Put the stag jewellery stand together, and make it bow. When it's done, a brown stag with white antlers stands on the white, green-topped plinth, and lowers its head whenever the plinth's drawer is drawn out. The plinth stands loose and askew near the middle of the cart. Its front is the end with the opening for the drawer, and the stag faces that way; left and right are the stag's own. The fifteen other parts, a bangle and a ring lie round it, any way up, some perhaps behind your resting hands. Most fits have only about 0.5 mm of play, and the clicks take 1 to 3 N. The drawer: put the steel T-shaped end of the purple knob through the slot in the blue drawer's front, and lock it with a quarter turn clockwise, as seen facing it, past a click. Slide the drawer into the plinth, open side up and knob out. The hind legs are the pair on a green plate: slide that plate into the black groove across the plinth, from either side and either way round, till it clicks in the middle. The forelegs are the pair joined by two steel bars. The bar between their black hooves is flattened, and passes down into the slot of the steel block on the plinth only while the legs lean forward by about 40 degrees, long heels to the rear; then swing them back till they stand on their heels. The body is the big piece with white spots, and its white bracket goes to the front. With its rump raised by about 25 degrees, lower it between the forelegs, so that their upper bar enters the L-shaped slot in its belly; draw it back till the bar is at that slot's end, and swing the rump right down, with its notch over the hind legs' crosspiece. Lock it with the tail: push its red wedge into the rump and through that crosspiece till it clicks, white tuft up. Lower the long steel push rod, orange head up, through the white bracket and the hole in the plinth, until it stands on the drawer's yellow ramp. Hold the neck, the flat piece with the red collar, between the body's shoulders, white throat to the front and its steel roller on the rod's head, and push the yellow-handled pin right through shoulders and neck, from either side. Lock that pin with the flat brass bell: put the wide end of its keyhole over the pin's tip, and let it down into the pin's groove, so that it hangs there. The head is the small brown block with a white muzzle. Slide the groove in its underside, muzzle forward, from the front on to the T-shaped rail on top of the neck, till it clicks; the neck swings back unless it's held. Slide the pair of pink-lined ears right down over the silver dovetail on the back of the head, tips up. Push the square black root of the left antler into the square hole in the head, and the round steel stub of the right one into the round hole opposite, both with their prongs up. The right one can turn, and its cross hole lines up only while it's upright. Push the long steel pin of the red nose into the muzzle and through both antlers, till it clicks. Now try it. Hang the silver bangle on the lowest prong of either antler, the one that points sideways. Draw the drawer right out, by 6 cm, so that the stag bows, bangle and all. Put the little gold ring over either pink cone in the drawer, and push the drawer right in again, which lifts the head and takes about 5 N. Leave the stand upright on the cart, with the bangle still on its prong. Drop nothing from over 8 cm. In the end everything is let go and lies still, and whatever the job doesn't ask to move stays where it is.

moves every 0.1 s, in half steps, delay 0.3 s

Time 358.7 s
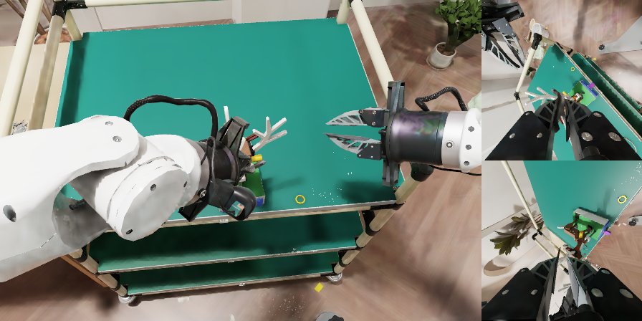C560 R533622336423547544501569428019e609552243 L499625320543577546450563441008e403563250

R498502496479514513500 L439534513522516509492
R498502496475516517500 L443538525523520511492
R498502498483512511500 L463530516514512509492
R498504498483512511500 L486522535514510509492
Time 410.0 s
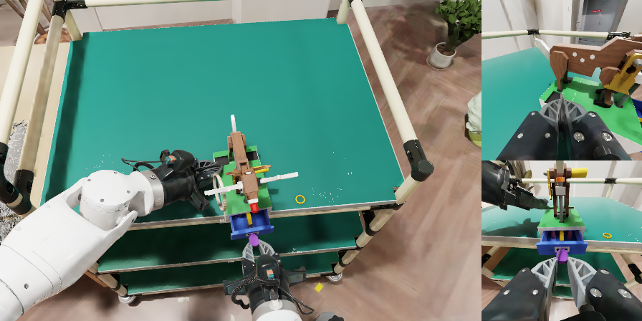C560 R505682311485548587599501517018e589628243 L489675349572546553559500419000e413612249

L492504502
R502502500500500500514 L492504502
R502500500500500500513 L494504502
R502500500500502500510 L494504502
R504498506 L494504502
R502498506 L494504502
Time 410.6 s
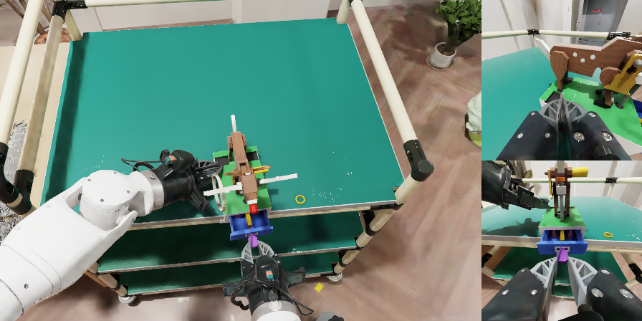C560 R505682311484548586599501517024e589628243 L489675349572546553559500419000e413612249

R504498504 L492504502
R509482482 L494504502
R516464461 L494504502
R537474474500496500513 L494504502
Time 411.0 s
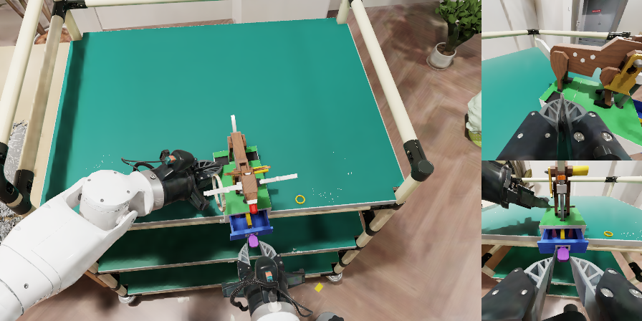C560 R505683311485548586599501517030e590628243 L489675349572546553559500419000e413612249

R558488501498494500513 L494504502
R573492520498498498507e560460471 L494504502
R565492530e548466473 L492504502
R566504534500498498500 L492504502
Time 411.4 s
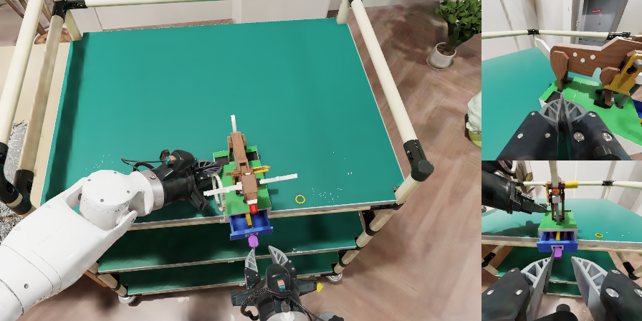C560 R511678307484548586598501518038e595625240 L489675349572546553559500419000e413612249

R560508533 L494504502
R545504526 L494504502
R529506526 L494504502
R522510529498500500500 L494504502
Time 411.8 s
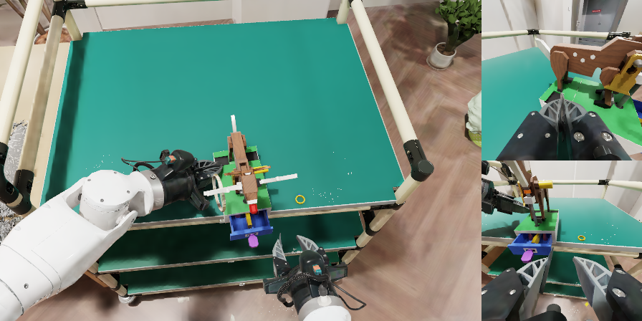C560 R523678312482549586598501520042e605617236 L489675349572546553559500419000e413612249

R524510529 L494504502
R521506525 L492504502
R517506519500498498500 L494504502
R513504517 L494504502
